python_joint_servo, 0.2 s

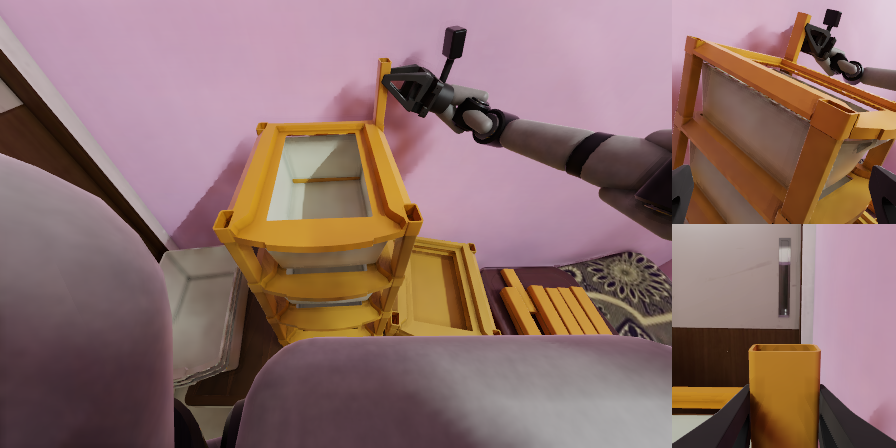R joints -58 38 -51 -73 87 -15 -76, 587 -39 584, -4 94 33, 100 4 1, 33. L joints -71 124 -118 -114 101 -46 -82, 239 333 475, 73 -67 14, -67 -68 29, 89. Torso joints 418. Base. Camera 64 59 721, 69 1 -72, 0 -100 -1
right.servo_j([-1.005, 0.666, -0.898, -1.273, 1.527, -0.270, -1.320])
right.gripper.move(0.033)
left.servo_j([-1.232, 2.156, -2.068, -1.983, 1.765, -0.807, -1.435])
left.gripper.move(0.089)
torso.move(0.418)
base.move(0.000, 0.000, 0.000)

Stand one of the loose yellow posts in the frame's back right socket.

right.servo_j([-1.004, 0.665, -0.898, -1.273, 1.527, -0.270, -1.322])
right.gripper.move(0.021)
left.gripper.move(0.090)
